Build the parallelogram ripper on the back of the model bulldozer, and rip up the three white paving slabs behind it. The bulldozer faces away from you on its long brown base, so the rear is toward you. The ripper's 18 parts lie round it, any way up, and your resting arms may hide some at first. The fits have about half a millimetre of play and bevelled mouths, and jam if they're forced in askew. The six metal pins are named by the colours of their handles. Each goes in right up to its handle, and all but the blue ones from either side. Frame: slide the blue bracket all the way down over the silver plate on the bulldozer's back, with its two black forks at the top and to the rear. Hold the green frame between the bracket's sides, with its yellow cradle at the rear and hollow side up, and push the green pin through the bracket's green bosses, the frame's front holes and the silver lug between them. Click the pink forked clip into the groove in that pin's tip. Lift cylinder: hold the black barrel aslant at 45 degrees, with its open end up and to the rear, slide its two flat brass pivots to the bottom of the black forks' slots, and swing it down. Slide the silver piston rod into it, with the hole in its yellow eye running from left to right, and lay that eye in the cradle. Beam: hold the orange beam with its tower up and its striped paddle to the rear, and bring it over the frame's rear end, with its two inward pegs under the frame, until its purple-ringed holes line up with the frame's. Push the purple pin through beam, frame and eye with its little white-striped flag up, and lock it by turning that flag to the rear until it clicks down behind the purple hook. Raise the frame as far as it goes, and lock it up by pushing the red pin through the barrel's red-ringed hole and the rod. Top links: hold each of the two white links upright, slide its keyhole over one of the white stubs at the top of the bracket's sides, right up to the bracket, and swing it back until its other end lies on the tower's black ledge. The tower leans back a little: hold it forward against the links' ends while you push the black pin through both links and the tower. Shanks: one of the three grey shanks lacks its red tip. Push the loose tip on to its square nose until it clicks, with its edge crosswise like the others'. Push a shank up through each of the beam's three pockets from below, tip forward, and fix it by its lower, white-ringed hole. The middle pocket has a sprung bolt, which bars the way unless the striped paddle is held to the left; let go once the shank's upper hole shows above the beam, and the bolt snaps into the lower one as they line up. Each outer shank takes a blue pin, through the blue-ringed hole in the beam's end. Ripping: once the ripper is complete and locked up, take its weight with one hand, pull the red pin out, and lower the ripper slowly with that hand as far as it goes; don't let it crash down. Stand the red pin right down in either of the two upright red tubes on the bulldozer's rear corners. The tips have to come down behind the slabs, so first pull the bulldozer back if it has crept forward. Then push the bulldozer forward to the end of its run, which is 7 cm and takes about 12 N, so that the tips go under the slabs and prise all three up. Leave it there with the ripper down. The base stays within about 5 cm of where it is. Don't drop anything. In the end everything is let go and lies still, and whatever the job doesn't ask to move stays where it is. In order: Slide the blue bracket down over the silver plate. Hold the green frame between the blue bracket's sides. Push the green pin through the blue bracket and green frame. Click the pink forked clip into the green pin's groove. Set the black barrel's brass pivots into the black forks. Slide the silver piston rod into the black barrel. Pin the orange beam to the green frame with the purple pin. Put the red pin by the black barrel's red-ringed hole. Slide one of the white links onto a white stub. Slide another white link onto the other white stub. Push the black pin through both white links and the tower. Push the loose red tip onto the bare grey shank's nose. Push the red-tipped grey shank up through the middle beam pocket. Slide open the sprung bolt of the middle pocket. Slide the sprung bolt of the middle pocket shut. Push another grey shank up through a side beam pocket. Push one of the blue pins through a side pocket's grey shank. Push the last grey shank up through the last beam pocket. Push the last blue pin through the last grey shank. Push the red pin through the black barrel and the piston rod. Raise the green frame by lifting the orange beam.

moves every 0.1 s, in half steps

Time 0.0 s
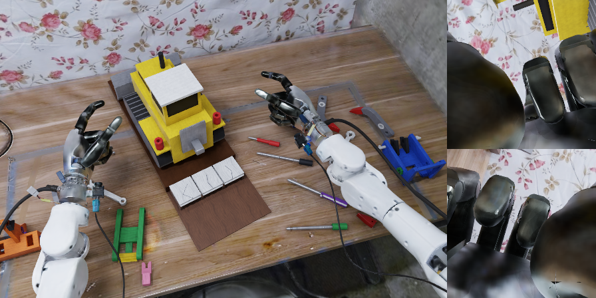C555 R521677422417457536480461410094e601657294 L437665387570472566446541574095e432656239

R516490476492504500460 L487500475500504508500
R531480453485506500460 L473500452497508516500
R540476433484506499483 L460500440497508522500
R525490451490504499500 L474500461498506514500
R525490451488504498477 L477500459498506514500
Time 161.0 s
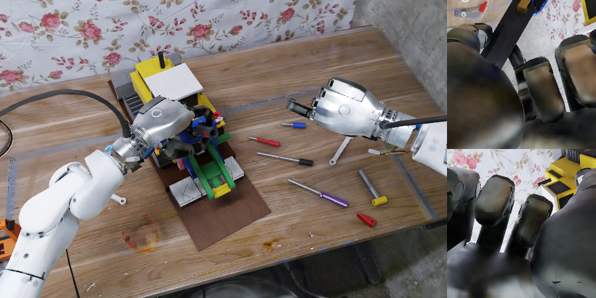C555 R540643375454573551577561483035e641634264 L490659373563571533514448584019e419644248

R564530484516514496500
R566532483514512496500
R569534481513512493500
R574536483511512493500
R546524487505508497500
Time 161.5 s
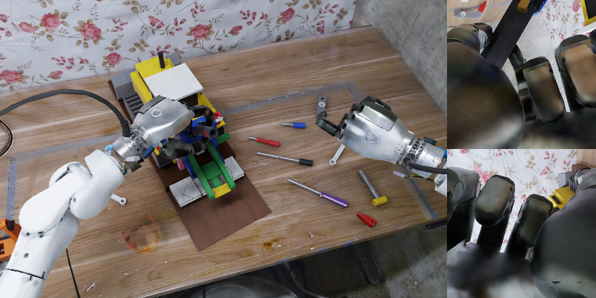C555 R555649372463567564579559484035e639636245 L490659373563570533514448584019e419644248

R545526489503506497500
R557528490505504491500
R574538491503506490500
R552528495502506494500
R549530496498504493500
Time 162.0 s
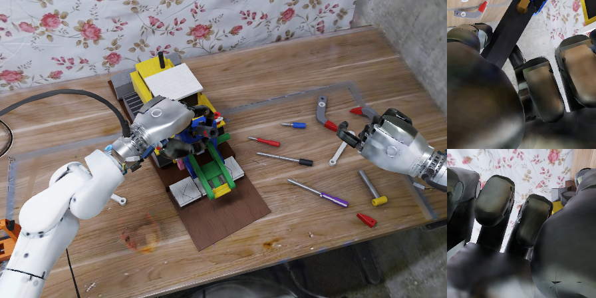C555 R567654370469566568582555484035e639633237 L490659373563570533514448584019e419644248

R557534497497500491500
R576544498495500488500
R551532499496502492500
R548532500492500491500
R554536500489496488500
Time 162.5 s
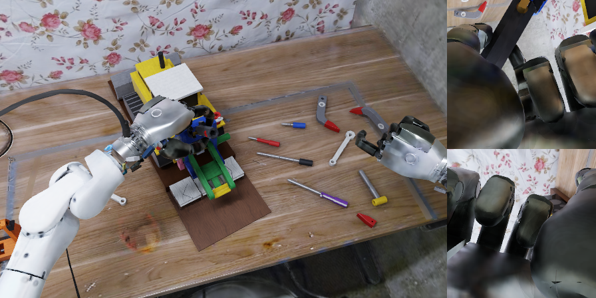C555 R579661370473570566586548484035e641630236 L490659373563570533514448584019e419644248

R572544503488496486500
R547528502492498491500
R547532502490498491500
R554540500487494488500
R570548505486494485500
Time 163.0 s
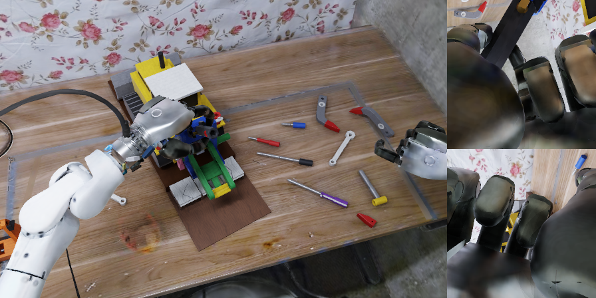C555 R592669370477578558591539484035e646624241 L490659373563570533514448584019e419644248

R545530503490496491500
R540536500490496491500
R544548495487490488500
R558560495486490485500
R538538499490494491500
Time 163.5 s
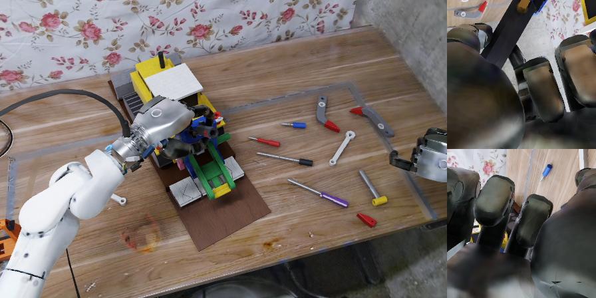C555 R603679370481584550595528488035e649619248 L490659373563570533514448584019e419644248

R526546491490492493500
R524562484488486490500
R530576484489484488500
R520576483491484489500
R510578480490482491500e504480547
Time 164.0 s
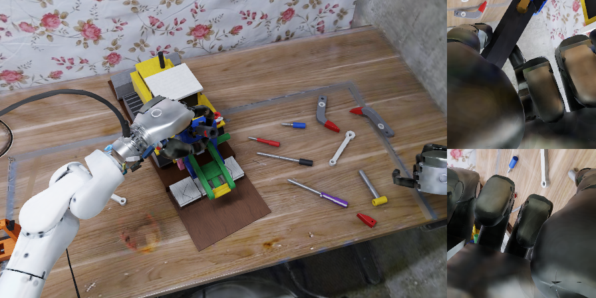C555 R607693367482589542598520499035e650617256 L490659373563570533514448584019e419644248

R502572480492482491500e504478547
R505552483494488494500
R503546482494490494500
R504542487495492494500
R502538488497492497500
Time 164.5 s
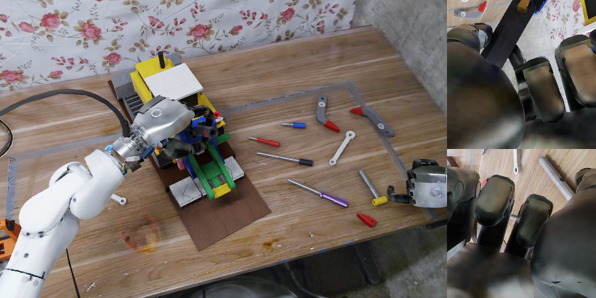C555 R607705363483592536598515509035e650614264 L490659373563570533514448584019e419644248

R503530490497494497500e499488525
R502526492497494497500e499486525
R505524491497494495500
R505524489497496497500
R502518494
